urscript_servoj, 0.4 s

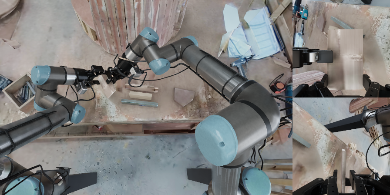R joints 116 -57 80 -113 -45 -1, 481 143 183, -31 63 -71, -32 63 71, 30. L joints 60 -77 128 -180 -113 -64, 516 189 159, 31 -63 -71, -31 64 -71, 76. Camera 78 0 985, 36 -3 -93, -4 -100 2
servoj([2.0261, -0.9888, 1.3935, -1.9696, -0.7884, -0.0103]) # right
rq_move(168) # right
servoj([1.0549, -1.3425, 2.2291, -3.1502, -1.9793, -1.1127]) # left
rq_move(34) # left

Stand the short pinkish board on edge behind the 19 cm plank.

servoj([2.0314, -0.9797, 1.4006, -1.9895, -0.7843, 0.0026]) # right
rq_move(170) # right
servoj([1.0536, -1.3447, 2.2308, -3.1489, -1.9750, -1.1123]) # left
rq_move(152) # left
